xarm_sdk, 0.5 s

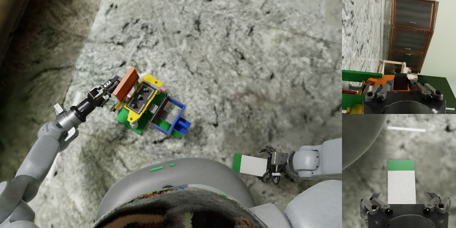R 139 -358 53, 10 24 -97, 93 -37 1, 91. L 525 106 227, 51 -86 3, 10 9 99, 31. Camera 115 -5 1261, 24 -5 -97, -20 -98 0
right.set_servo_cartesian([138.6, -358.2, 53.0, 179.5, -15.1, 68.4])
right.set_gripper_position(803)
left.set_servo_cartesian([525.0, 105.6, 227.2, 88.1, 7.5, 30.4])
left.set_gripper_position(272)

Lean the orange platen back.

right.set_servo_cartesian([138.6, -358.2, 53.0, 179.5, -15.1, 68.5])
right.set_gripper_position(808)
left.set_servo_cartesian([530.9, 112.0, 224.3, 86.4, 13.4, 30.4])
left.set_gripper_position(0)
